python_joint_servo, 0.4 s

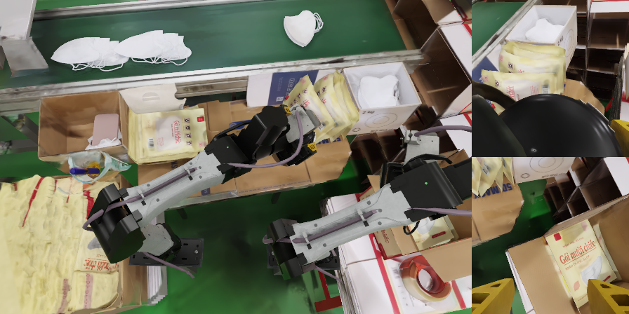R joints -70 63 90 -88 -23 -57, 131 -367 333, 53 -29 -79, -18 -96 23, 52. L joints -53 81 68 -14 1 10, 264 -159 281, 52 -72 -45, -85 -51 -16, 83. Camera -117 -5 967, 41 1 -91, 2 -100 0
right.servo_j([-1.216, 1.098, 1.575, -1.529, -0.404, -0.993])
right.gripper.move(0.052)
left.servo_j([-0.925, 1.410, 1.179, -0.243, 0.026, 0.180])
left.gripper.move(0.083)

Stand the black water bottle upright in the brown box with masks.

left.servo_j([-0.849, 1.188, 1.129, -0.353, -0.081, 0.145])
left.gripper.move(0.042)
